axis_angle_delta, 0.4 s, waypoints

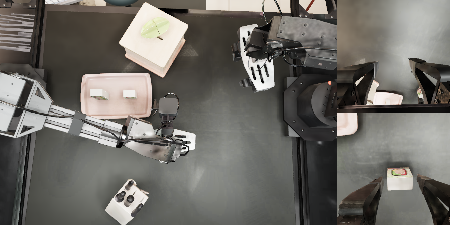R 111 14 30, -14 0 -99, -2 100 1, 52. L -71 196 153, 0 0 -100, 97 26 0, 52. Camera 130 13 766, -14 0 -99, -3 100 1

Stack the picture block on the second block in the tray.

right position: 0.0 0.0 -0.2; rotation: -0.64 0.63 0.43 0.3; gripper: 4.4
left gripper: 5.3
